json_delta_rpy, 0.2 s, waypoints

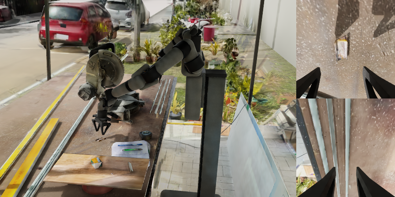R 271 -585 129, 0 -14 -99, 100 -1 1, 29. L 516 231 59, 12 13 -98, -77 63 -1, 61. Camera 12 1789 853, 13 -93 -34, -99 -14 0

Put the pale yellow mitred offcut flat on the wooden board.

{"right": {"position": {"x": 0.1, "y": -0.1, "z": 0.0}, "rotation": {"roll": 0.0, "pitch": 0.0, "yaw": 0.1}}, "left": {"position": {"x": -2.4, "y": -0.1, "z": -12.4}, "rotation": {"roll": 0.0, "pitch": 0.5, "yaw": 0.5}, "grip": 0.59}}
